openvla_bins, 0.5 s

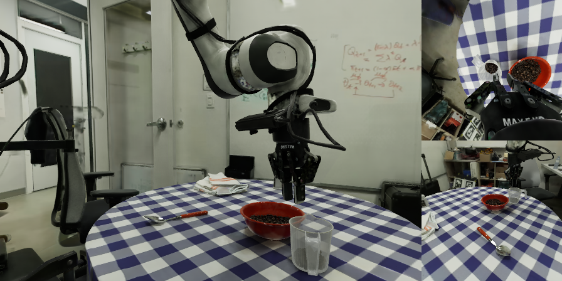R 174 117 534, 4 100 2, -42 0 91, 29. Camera 294, 0 -100 -8

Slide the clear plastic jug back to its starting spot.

129 161 130 127 122 126 81
